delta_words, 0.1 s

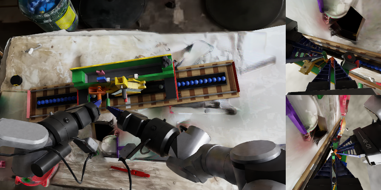R -238 796 185, -84 32 44, -38 -92 -5, 11. L -279 791 207, 30 79 53, -91 40 -8, 12. Camera 855, -16 95 27, 99 17 0

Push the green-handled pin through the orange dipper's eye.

R tipaway 0 close 11 L right 1 down 2 away 1 tipaway 0 close 12
